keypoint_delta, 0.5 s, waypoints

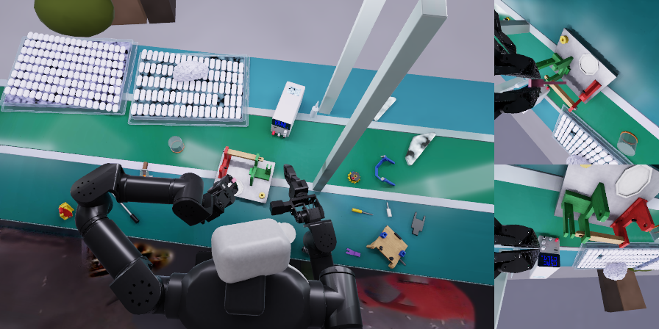R 153 1218 426, -26 43 86, 2 -89 45, 0. L -57 1143 342, 22 78 59, -55 -41 73, 14. Camera 1389, 0 94 34, 100 0 0

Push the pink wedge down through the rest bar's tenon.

R501501501 L582545665612486439594460453
